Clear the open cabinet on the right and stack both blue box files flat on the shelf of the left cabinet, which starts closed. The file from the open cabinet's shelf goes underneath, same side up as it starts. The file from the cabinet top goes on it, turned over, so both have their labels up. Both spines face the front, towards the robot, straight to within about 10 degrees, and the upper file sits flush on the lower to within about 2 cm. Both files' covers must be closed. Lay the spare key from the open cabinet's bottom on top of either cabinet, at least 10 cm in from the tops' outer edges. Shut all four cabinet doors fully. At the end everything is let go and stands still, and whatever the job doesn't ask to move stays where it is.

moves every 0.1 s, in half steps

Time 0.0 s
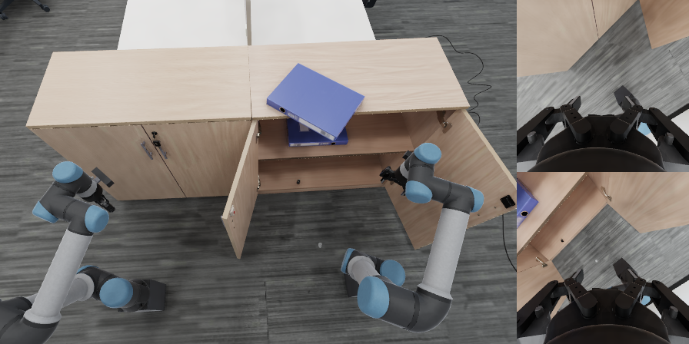C564 R641786370500600500579499439085 L341789351498600498579500438085

R487526512502498498500 L512494521509494498493
R473552523504496499500 L524486540517486495493
R453592539509494498493 L544476571531476490482
R443610545509492496493 L552474585537472489489
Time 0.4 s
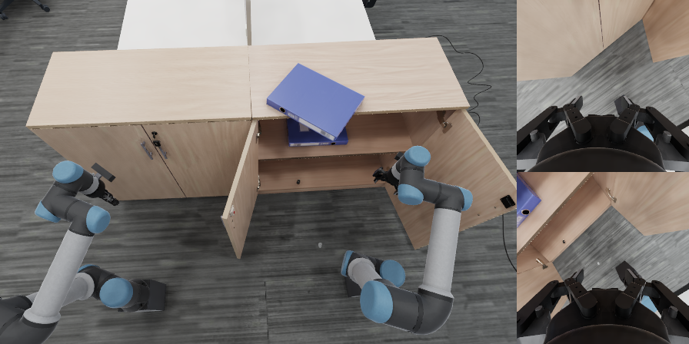C564 R635796375502600504581501441081 L346786360502599511584505446073

R434626551511490496488 L562468603544466487476
R434628551509490496494 L567466610548464486485
R432632551511492496490 L570464615550462484473
R432632551509492496495 L570466615550462484485
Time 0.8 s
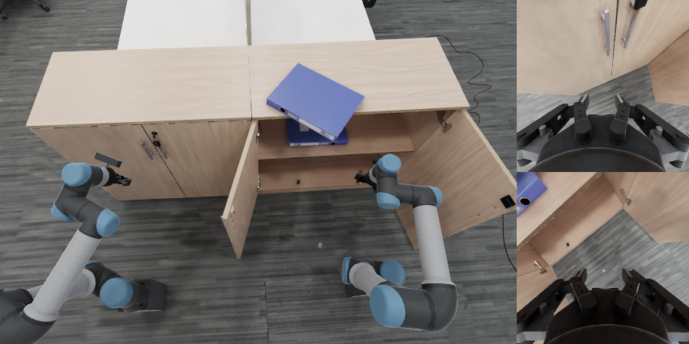C564 R623818385504599511584503446070 L358779380505591541595509469047

R432632551509492496491 L566466612548462484487
R432632551509490496495 L566468612548462484500
R430632549509492494491 L557476598544466485500
R430632549509492496495 L549484586539468488500
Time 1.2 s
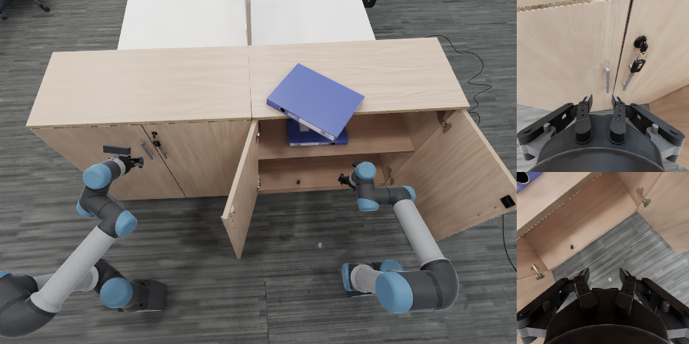C564 R611841395506598518587504451060 L369773399501574567600504494040

R430632549507492495491 L532494562531474490500
R432632549507492495495 L523500546524480493500
R430632549507492495491 L510506522513490497500
R430632549507492495495 L506506509
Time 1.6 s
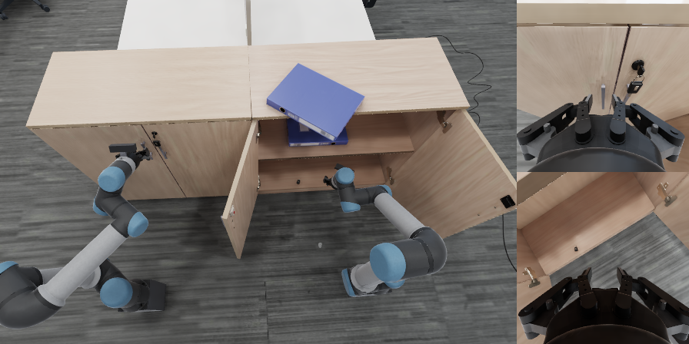C564 R599864405508597524589504455050 L372771407496564577600500506040

R430632551507492495493 L502508500
R432632551507492495500 L502508498
R431628555507494495500 L502508498
R431628555505494495500 L502506500
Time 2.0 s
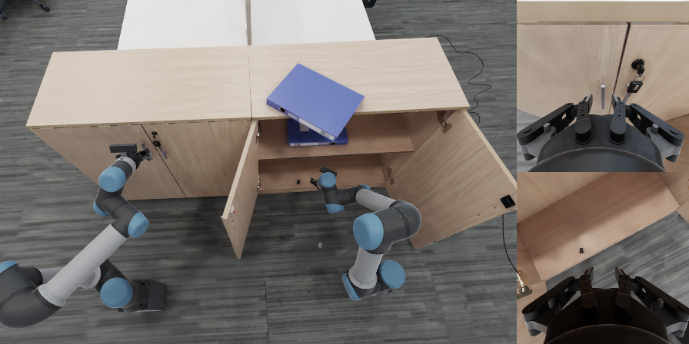C564 R586887415509595530592504460045 L373772407496564577600500505040

R430626559505494495500
R432626559503494495500
R435624564503494495500
R436624568503494495500
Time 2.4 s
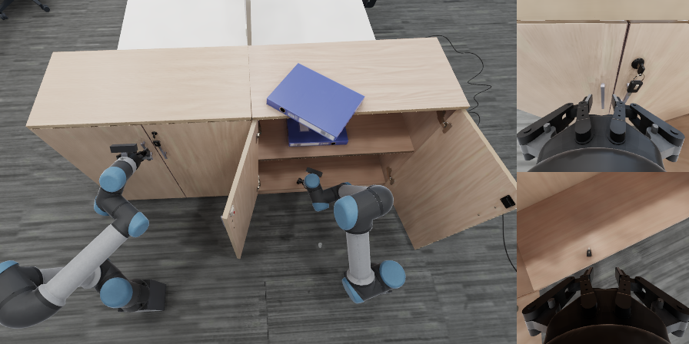C564 R574908427511594533593502463045 L373772407496564577600500505040

R445620568503494495500
R449616569503494495500
R463596558
R474578548
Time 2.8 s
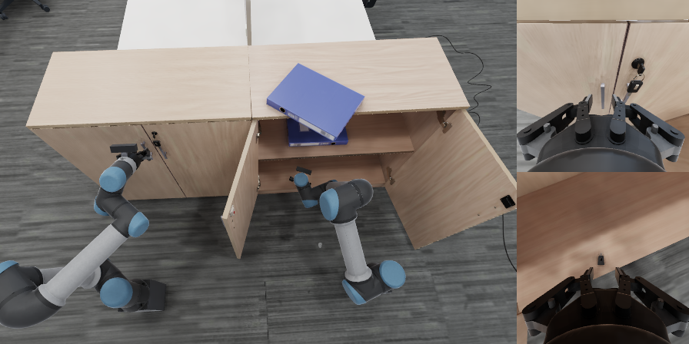C564 R565927439512593535594501466045 L373772407496564577600500505040

R489542522
R496520507
R501506494
R501504496
R501504496
R500504498
hold
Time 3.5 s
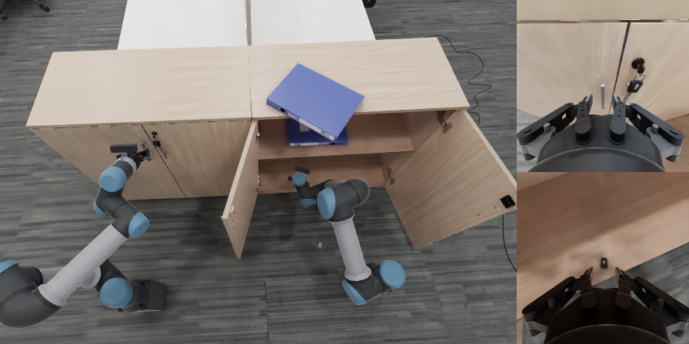C564 R564931441512593535594500466045 L373772407496564577600500505040

hold
hold
hold
R508510520500494498488 L498506508
R514520542500488498488 L499512514
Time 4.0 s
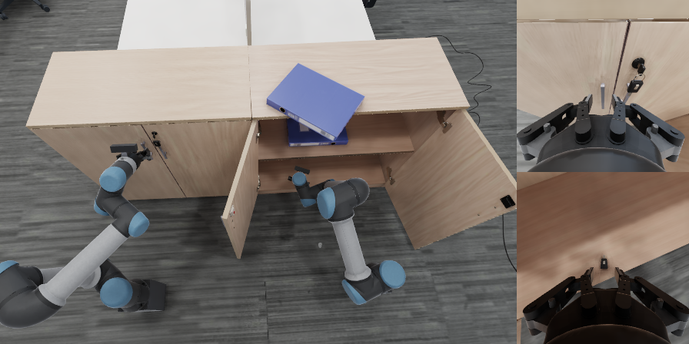C564 R565932443512593535595500468039 L373773407495564577600501505040

R515526544500488500487 L499516522500500500492
R510524531502492502500 L499516522500500500492
R505520513 L499514522500500498488
R502516509 L499514522
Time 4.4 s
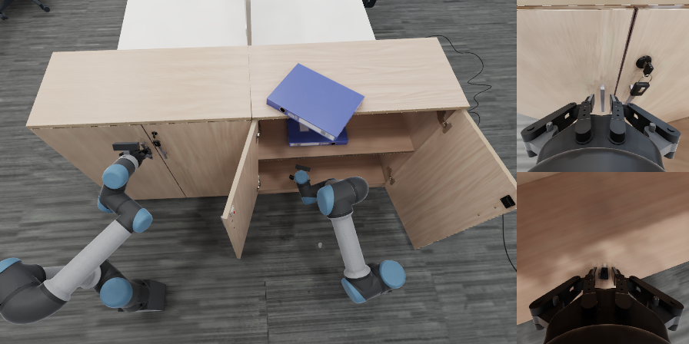C564 R566937447510593536596500473031 L373776411496564576600500505030

R501512504 L499514522500500498484
R501508504 L499514522500500500488
R501506504 L499508514500500500488
R501504504 L499500506
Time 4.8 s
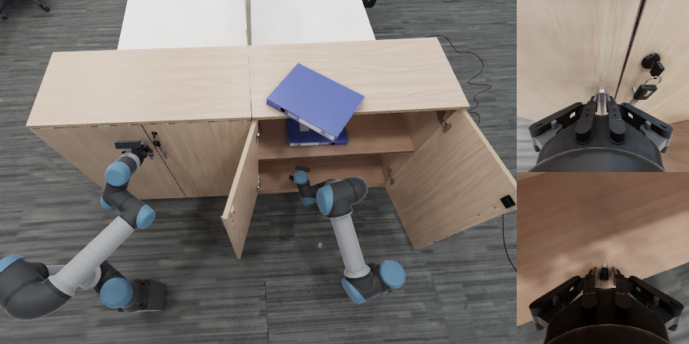C564 R566938448510593536596500473031 L373779414496565576600500505016

R501506504 L500496502500500500484
R501506504 L500496502500500500484
R501504504 L500494502502500500484
R501502504 L499494496502500498491
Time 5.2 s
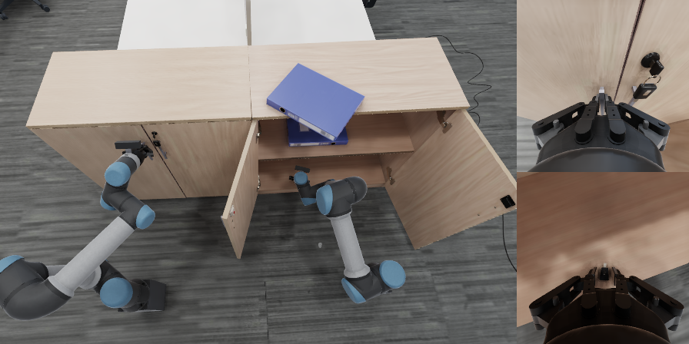C564 R566939448510593536596500473031 L373779414496565576600501505010

R501500504500500500469 L498494498502500498491
R501500504500500500469 L499494496500500498491
R501498504500500500472 L498494500
R502498502500502500482 L498494500
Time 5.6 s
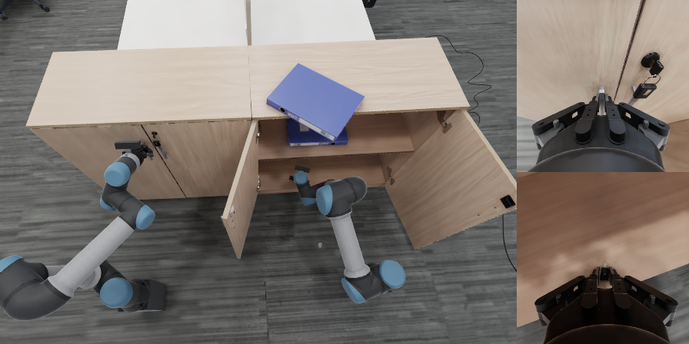C564 R566940448510593536596500473018 L373779414496565576600500505010

R502498502500502500482 L498494500
R502498502500500500482 L498494500
L498494500
L498494500
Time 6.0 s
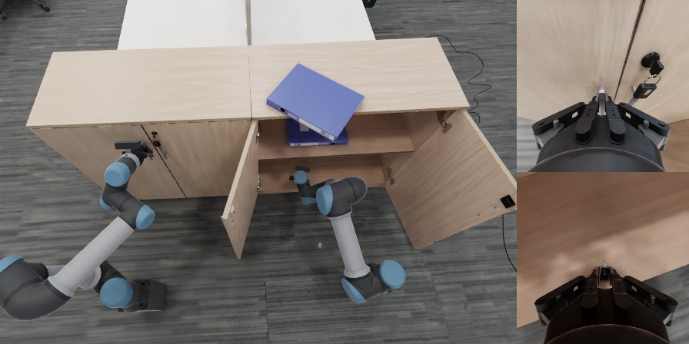C564 R567940448510593536596500473018 L373779414496565576600500505010

L498494500
L498494500
L498494500
L498494500
L498494500
L498494500
L498494500
L498494500
L498494500
L498494500
L498494500
L498494500
L498494500
L498494500
L498494500
L498494500
L498494500
R503478486 L499494485502502500491
R503454474502500500490 L498494471502508500491
R511416457508500500490 L496494460502510500491
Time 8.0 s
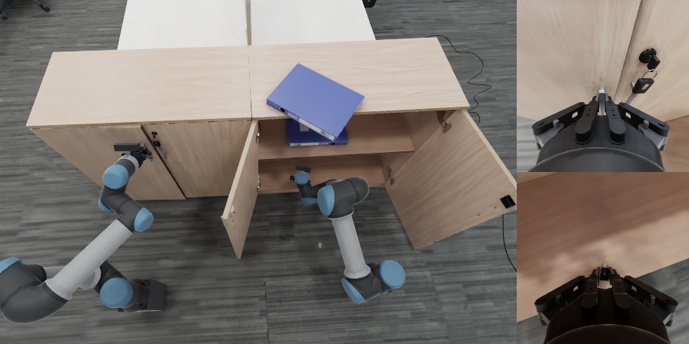C564 R567934445510593536596500473018 L373779411498565576600501502010

R515398450513498499490 L496494460502512498491
R521376439516496499490 L494494460502510498491
R523370437516496499490 L494494460502512500491
R525364438516496499490 L494496460500512500491
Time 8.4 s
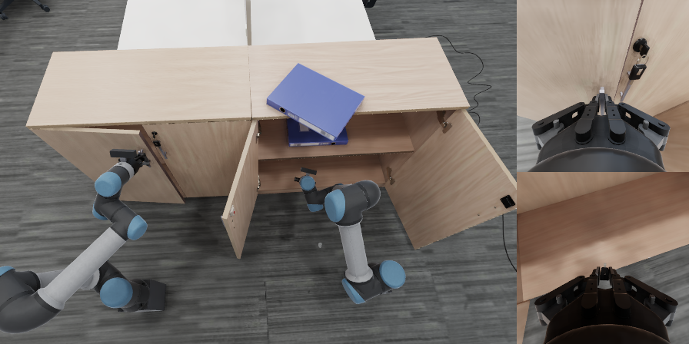C564 R572913435510589545597502475018 L372779403504565576600500495009

R527364440515496499490 L492494460502512500491
R528364445515496499490 L492496460502512498491
R532362447515496499490 L492496460502510500491
R534358456513498499490 L492494461500510500491
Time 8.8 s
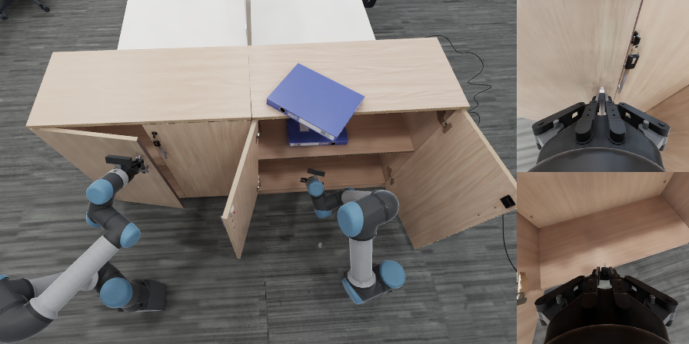C564 R577888425510584553597503477018 L371779396509565576599500488009

R535358458511498498490 L489496463500510500491
R534358464510498500490 L493496476502508498491
R536360467510498500490 L496496489
R539358471508498500490 L498496500502500500521
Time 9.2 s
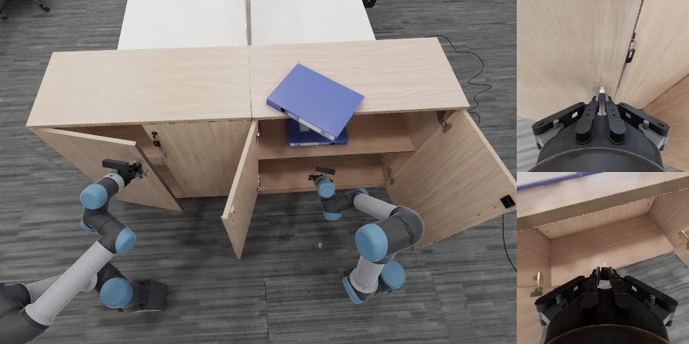C564 R584862419509581558598505478018 L370779392513565575599500483009

R538360473507498497490 L500496502502500500521
R540358476507498497490 L500496502502500500521
R538358477506498499490 L500498502500500500512
R539356482506500499490 L497486485
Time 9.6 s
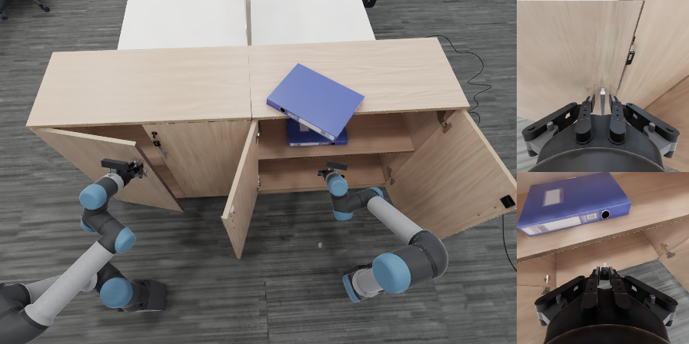C564 R591836415510578562598504480018 L369777392513564576599500484030

R538356486506500499490 L496472471
R539354488507500497490 L495450456496500501500
R539354490 L495440454489500502500
R537354491 L489410473476500505500
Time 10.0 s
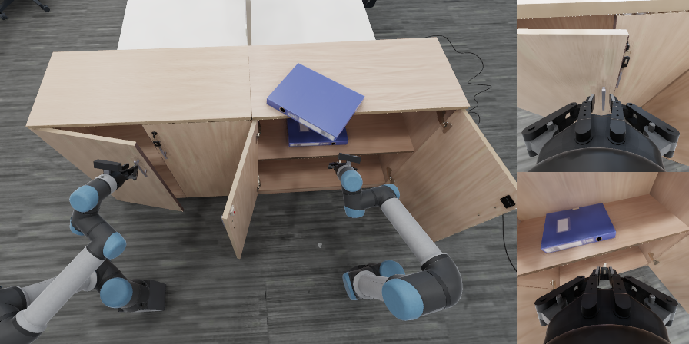C564 R598809412510576564598504480018 L368767385512567573599500484030

R536354493502500498490 L485388495466502505500
R537354498 L479374520460500506488
R537354500505500497490 L481380531460500506488
R538352506 L483398550460500508478
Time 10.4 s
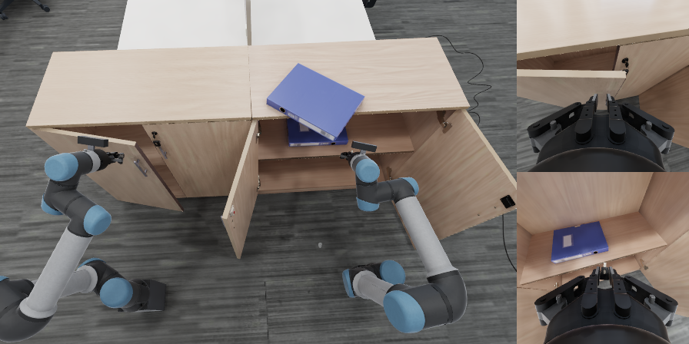C564 R605783411512575566598503480018 L364744388509582556599500484019

R537352508503498496490 L485416562460502508489
R538354514 L489450583460500508482
R537356518 L492474596460500506491
R537360530498500498490 L498502598464500505492
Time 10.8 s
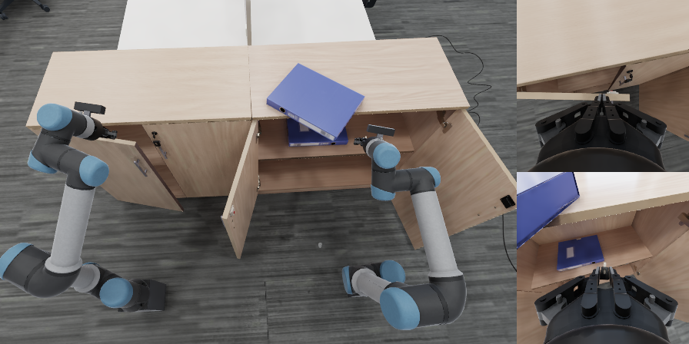C564 R612756414512574566598502480018 L361734402505593535599501484002

R536362540496498497490 L500512588466500505500
R538372561496496497490 L501514551481500504500
R539380576496496499490 L503512525489500502500
R539408606494496499490 L504510503
